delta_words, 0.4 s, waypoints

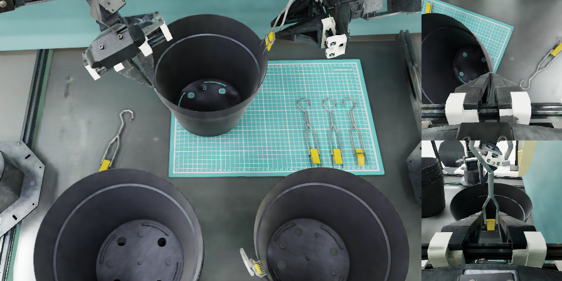R 115 533 494, -97 16 -17, -17 0 99, 23. L -126 587 423, 35 90 -25, -89 24 -39, 1. Camera 767, -2 89 45, 100 2 0

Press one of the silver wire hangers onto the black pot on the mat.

R down 7 away 1 tipnear 1 cw 1 close 23 L right 0 close 1
